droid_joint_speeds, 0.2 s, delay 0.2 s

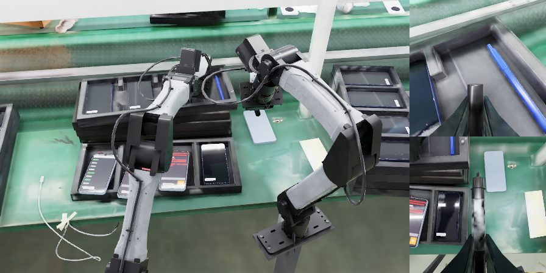R joints 7 65 76 -74 14 24, 249 -239 265, 47 -18 -87, -34 -94 1, 13. L joints -40 138 127 -26 3 2, 501 -200 169, 57 -54 -61, -69 -73 0, 15. Camera -477 270 991, 65 -32 -69, -44 -90 0

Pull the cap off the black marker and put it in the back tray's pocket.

[0.00, 0.00, 0.00, 0.00, 0.00, 0.00, 0.95, 0.00, 0.00, 0.00, -0.01, 0.00, 0.00, 1.00]
